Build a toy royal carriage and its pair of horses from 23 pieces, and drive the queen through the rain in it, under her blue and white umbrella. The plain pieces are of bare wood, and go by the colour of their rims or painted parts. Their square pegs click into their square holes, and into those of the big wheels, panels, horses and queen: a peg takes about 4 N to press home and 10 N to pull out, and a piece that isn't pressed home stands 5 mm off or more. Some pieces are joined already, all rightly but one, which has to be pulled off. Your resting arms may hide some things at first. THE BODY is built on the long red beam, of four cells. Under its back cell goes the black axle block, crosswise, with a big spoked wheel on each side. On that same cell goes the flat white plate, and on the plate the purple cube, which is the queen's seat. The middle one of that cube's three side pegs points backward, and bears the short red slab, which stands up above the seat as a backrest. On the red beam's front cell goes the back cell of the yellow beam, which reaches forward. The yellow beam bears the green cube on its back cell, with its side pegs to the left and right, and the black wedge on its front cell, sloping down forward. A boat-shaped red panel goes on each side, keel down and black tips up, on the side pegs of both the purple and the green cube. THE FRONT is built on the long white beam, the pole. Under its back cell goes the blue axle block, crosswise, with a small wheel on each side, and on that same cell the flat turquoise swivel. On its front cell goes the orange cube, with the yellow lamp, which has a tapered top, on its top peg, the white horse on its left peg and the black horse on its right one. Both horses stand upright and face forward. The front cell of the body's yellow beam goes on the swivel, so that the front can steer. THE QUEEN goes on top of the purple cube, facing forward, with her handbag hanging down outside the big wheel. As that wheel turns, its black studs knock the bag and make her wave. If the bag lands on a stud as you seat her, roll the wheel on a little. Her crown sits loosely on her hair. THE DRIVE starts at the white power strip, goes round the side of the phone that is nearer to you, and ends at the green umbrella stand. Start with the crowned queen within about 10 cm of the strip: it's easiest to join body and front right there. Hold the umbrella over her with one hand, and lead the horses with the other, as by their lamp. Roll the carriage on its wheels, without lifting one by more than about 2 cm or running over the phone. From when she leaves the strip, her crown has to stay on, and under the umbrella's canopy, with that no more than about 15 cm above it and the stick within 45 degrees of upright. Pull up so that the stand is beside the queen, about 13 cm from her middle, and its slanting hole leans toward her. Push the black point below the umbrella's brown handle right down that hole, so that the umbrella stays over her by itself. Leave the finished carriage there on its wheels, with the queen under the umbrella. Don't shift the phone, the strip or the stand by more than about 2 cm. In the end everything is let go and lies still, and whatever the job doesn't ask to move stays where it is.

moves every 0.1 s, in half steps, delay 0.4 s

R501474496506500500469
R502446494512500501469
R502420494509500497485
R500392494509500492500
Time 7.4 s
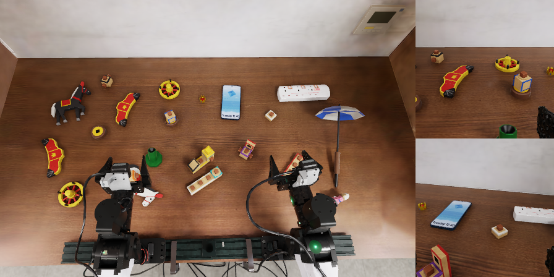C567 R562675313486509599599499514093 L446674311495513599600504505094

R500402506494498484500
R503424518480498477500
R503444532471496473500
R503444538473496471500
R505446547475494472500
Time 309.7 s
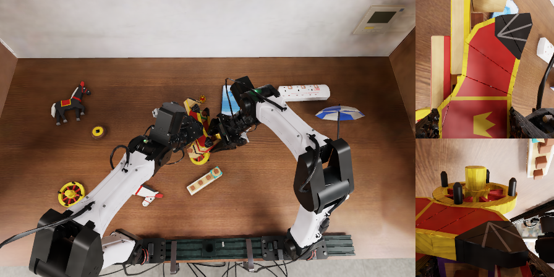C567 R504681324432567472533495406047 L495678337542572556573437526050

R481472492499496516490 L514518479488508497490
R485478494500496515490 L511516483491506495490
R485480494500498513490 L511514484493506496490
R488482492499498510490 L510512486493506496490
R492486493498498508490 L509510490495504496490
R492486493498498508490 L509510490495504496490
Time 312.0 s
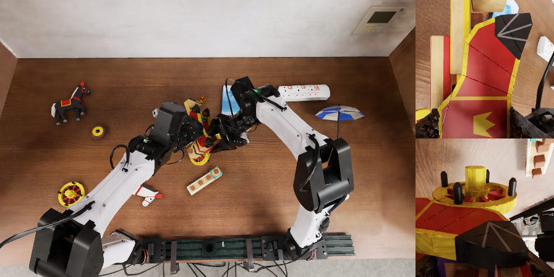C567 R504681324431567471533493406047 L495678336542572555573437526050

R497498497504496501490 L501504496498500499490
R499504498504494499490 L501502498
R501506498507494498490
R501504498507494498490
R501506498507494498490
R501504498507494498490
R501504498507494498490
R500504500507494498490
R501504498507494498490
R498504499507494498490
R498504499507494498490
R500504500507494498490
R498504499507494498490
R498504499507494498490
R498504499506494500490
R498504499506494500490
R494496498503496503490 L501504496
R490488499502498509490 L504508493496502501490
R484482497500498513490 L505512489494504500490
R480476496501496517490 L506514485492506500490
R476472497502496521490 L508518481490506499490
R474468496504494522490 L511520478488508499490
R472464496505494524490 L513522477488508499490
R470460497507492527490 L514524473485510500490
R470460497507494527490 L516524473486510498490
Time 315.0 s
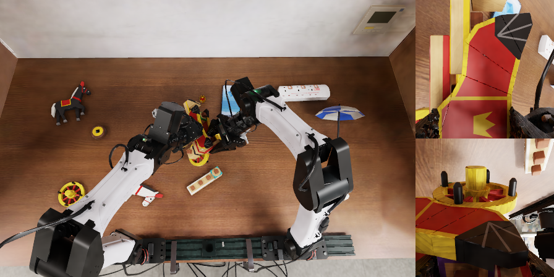C567 R503681323430565470533492406047 L495678336543573554573437527050

R484474499504496514490 L512514487494506498490
R487478500505496512490 L510512488496504499490
R490484499504498507490 L508508494498504499490
R490484499504498507490 L509508492
R490484499503498509490 L509508492
R490484499503498509490 L509508492
R490484499504498507490 L509508492
R490484499504498507490 L509508492
R490484499503498509490 L509508492
R490484499503498509490 L509508492
R490484499504498507490 L509508492
R490484499504498507490 L509508492
R490484499503498509490 L509508492
R490484499503498509490 L509508492
R490484499504498507490 L509508492
R490484499504498507490 L509508492
R490484499504498507490 L509508492
R492490500505496506490 L504508495498502499490
R494496498506496502490 L501506496498500501490
R496502499506494500490 L499506498
R499508498507494496490 L496504499498498501490
R499508498507494496490 L494504498
R499508498507494496490 L496504499
R499508498507494496490 L496504499
R499508498507494496490 L496504501
R498506499507494496490 L496502501
R498506499507494498490 L496502501
R498502499506496500490
L497498503
L497498503
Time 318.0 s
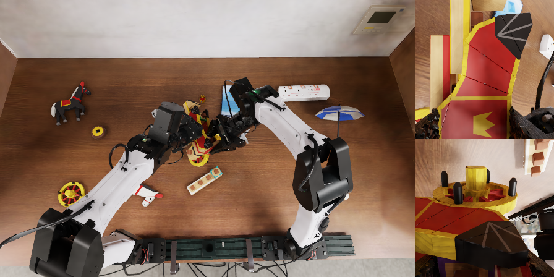C567 R503681323431566470533492406047 L495679336543573553573437528050

hold
hold
hold
hold
hold
hold
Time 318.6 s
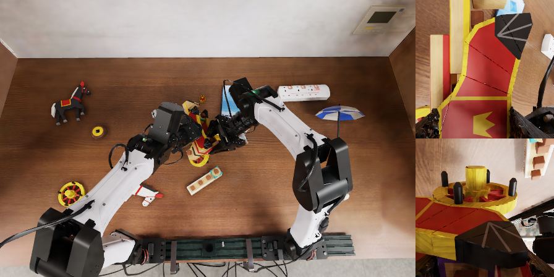C567 R503682323432567470535494406047 L494679336542574553573438528050

hold
hold
R494492498499500504490 L503502497498500499490
R488484497497500510490 L507508490494504498490
R484478497498500514490 L508512486492506498490
R478470496499498518490 L511516483490506497490
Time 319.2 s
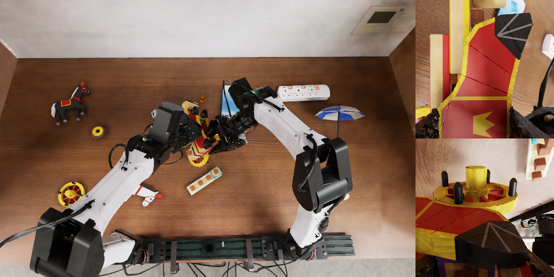C567 R503682323432567471535495407047 L494680336542574553573438528050

R476464497500498523490 L513518479488508497490
R473458498501496525490 L516520473487510496490
R470452497502496528490 L519524470485510495490
R467446499504494530490 L522526467484512497490
R467446499502496530490 L522526469485512495490
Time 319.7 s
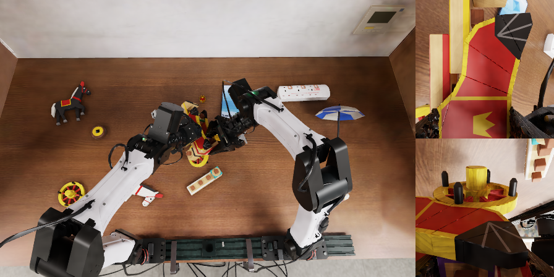C567 R503683323432567470536495407047 L494680335542575552573439529050

R469446499504496530490 L523524471487512496490
R469446499502496530490 L524524469487512496490
R469444499502496528490 L524524469487512496490
R475450501501496523490 L522518475489510495490
R479456502501498519490 L520514481491510495490
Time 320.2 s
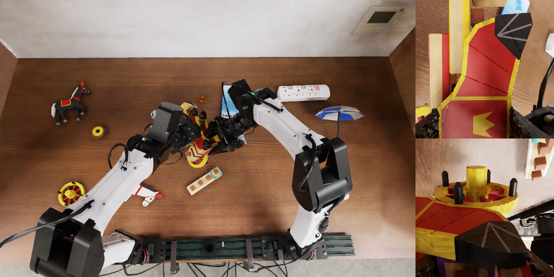C567 R502683322431566470536495407047 L494680335541575551574439530050

R482460503501498517490 L517512484493508496490
R482462503501498517490 L517512484493508496490
R485466502500500513490 L516508488495506496490
R489470503499500510490 L512504493499504498490
R493474504498502508490 L511500497
R493474504498502508490 L512502495
R493474504498502508490 L512500495
R493474504498502508490 L512500495
R493474504498502508490 L511500497
R493474504500502508490 L511500497
R493474504500502508490 L511500497
R493474504500502508490 L511500497
R493474504500502508490 L511500497
R493474504498502508490 L511500497
R493474504498502508490 L511500497
R493474504500502508490 L511500497
R490474505500502508490 L509500497
R490474505500502508490 L509500497
R494480505498502506490 L509498498501502498490
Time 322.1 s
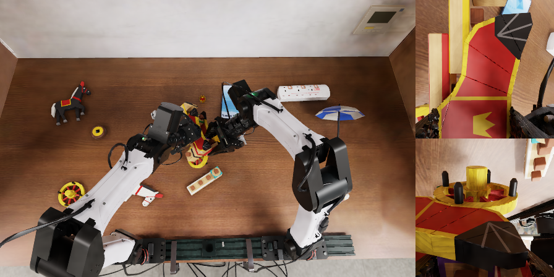C567 R502683322431566470536495407047 L494681335542576550574439530050

R497484503497504503490 L506498500
R501488504496506501490 L504498499
R503494503494506500490 L504498501
R508500502492508498490 L501496502502500499490
R508500502492508498490 L501498502
R508500502492508498490
R508500502492508498490
R508500502492508498490
R508500502492508498490
R506500502492506498490
R506500500494506498490
R504500501495504496490
R504502499495504496490
R504502501497504497490
R504502501
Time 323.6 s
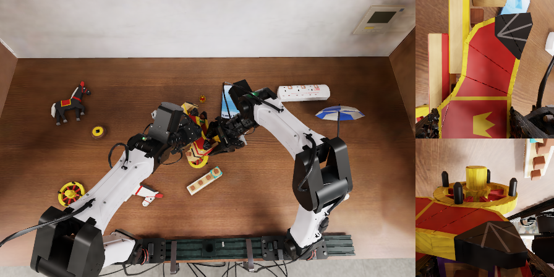C567 R502683322431565470535494407047 L494681335542575550573439530050

R504502501
R504502501
R504502501
R504502499
R504502501
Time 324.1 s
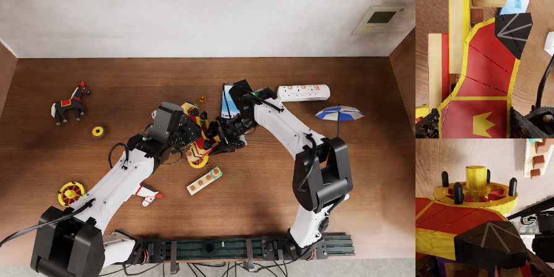C567 R503683322431565470535493406047 L494681335543575551573438530050

R496494499499500504490 L502504494498502501490
R488486499501498511490 L505510489494504500490
R482478499504496516490 L507516483490504499490
R476470497504494522490 L509520478488506499490
R473462498505494524490 L512524472486508498490
R469456499506492529490 L514530467482510499490
R465450498507492531490 L518534461480512498490
